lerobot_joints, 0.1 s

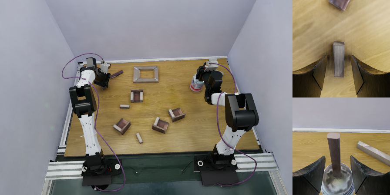R joints 0 104 50 52 -2 0, 519 -297 171, 100 3 -5, 3 -100 2, 45. L joints 5 140 116 -40 16 30, 549 338 18, 45 -24 -86, -46 -89 1, 44. Camera -171 49 970, 53 0 -85, -4 -100 -2
{"right_j1.pos": 0.5, "right_j2.pos": 103.8, "right_j3.pos": 49.8, "right_j4.pos": 51.9, "right_j5.pos": -1.9, "right_j6.pos": -0.4, "right_grip.pos": 55, "left_j1.pos": 5.5, "left_j2.pos": 139.5, "left_j3.pos": 115.7, "left_j4.pos": -39.8, "left_j5.pos": 16.5, "left_j6.pos": 30.1, "left_grip.pos": 53}

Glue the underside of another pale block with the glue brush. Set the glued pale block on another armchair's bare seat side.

{"right_j1.pos": 0.5, "right_j2.pos": 103.6, "right_j3.pos": 49.6, "right_j4.pos": 51.5, "right_j5.pos": -1.7, "right_j6.pos": -0.4, "right_grip.pos": 55, "left_j1.pos": 5.4, "left_j2.pos": 139.2, "left_j3.pos": 115.5, "left_j4.pos": -39.6, "left_j5.pos": 16.7, "left_j6.pos": 30.5, "left_grip.pos": 53}
